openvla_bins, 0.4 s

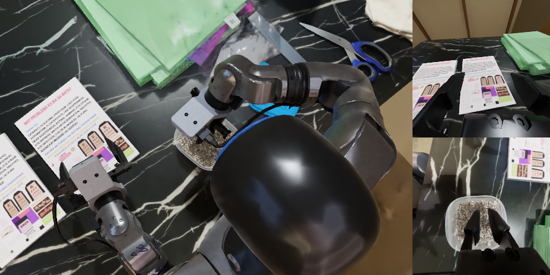R -21 1 887, -39 63 67, -73 -66 20, 14. L -210 31 827, -49 -69 53, 86 -50 14, 82. Camera 914, 0 -25 -97

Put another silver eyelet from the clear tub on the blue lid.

130 129 129 126 129 128 43 128 128 128 128 128 128 255
